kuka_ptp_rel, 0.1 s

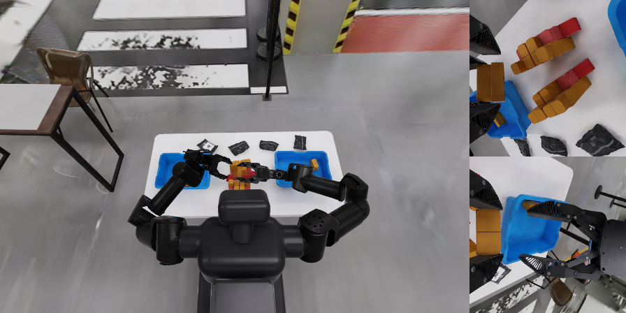R joints -62 -54 95 -104 -29 -7 11, 438 3 228, 30 86 -41, 89 -11 44, 57. L joints -27 37 -33 -114 160 -19 77, 443 59 241, 13 -59 -79, 89 -29 36, 62. Camera -197 2 1437, 52 2 -86, 0 -100 -2

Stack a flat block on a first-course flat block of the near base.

R: PTP_REL {A1 -0.50, A2 0.04, A3 0.09, A4 -1.05, A5 -0.83, A6 2.49, A7 0.22}
R: GRIP(15.9)
L: PTP_REL {A1 -0.69, A2 2.13, A3 -0.27, A4 0.18, A5 -0.81, A6 3.49, A7 0.59}
L: GRIP(59.6)
